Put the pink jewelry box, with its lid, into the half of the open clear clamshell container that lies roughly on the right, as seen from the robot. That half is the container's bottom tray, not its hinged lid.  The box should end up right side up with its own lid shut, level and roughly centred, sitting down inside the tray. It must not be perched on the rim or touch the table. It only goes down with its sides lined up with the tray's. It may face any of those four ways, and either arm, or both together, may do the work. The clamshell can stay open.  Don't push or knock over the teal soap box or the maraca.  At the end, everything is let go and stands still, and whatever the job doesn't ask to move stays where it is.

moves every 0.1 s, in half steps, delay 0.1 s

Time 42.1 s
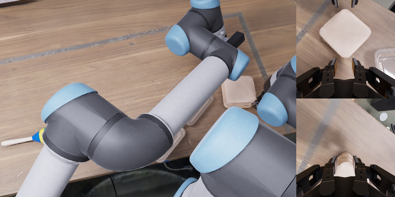C566 R587771370488598512431500427032 L560772395531591471431500427032

R496516501 L501516494
R496514501 L501514496
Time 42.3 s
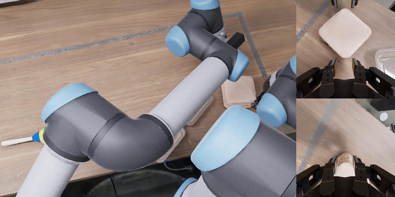C566 R587772370488598512431501427032 L560773394531591471431500427032

R494512501 L503514495
R493512502 L503512495
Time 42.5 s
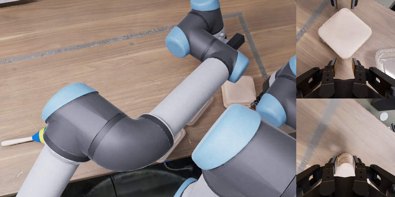C566 R587773370488598512431501427032 L561773394531591471431500427032

R493510502 L503512495
R493510502 L503510495
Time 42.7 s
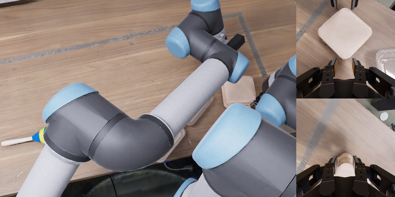C566 R586773370488598512431501427032 L561774394531591471431500427032

R493508502 L503510495
R493506502 L503508495
